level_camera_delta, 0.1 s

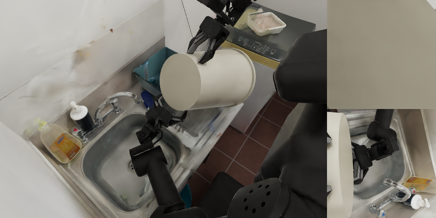R 111 439 539, -53 76 -37, -53 5 85, 54. L 57 637 505, 64 -20 74, 77 12 -63, 107. Camera 933, 0 81 58, 100 1 0

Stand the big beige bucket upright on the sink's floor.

R500506501501501498485 L502494500504501499499
